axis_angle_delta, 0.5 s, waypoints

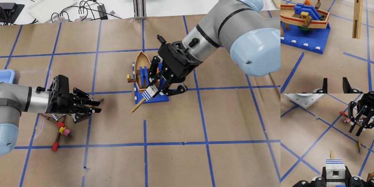R 449 -37 227, -27 59 -76, 81 56 15, 31. L 438 172 122, 10 -73 -67, -95 -28 17, 29. Camera 226 -16 698, 41 4 -91, -2 -100 -5

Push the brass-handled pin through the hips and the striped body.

right position: 3.4 0.7 2.5; rotation: 0.11 -0.56 0.82 48.7; gripper: 0.1
left position: 2.4 10.9 -6.6; rotation: 0.17 -0.54 0.83 17.6; gripper: 2.9
